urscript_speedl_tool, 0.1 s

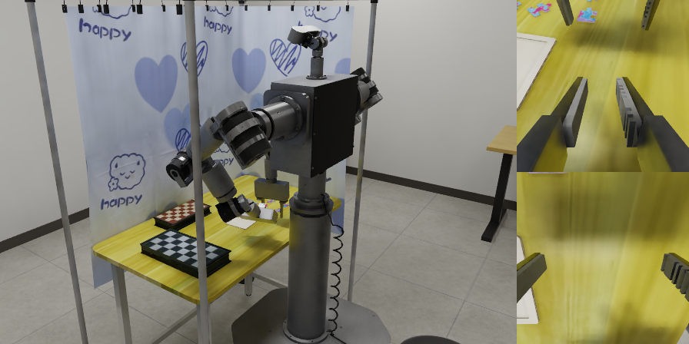R 63 848 1796, 5 100 -1, 88 -5 -48, 78. L 27 840 1708, 27 61 74, 94 0 -34, 20. Camera 901, 0 34 94, 100 0 0

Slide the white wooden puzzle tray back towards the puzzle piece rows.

speedl(in_tool([0.053, 0.066, -0.066, 0.16, -0.09, 0.14]), a=5) # right
rq_move(2) # right
speedl(in_tool([0.000, 0.000, 0.000, 0.00, 0.00, 0.00]), a=5) # left
rq_move(190) # left
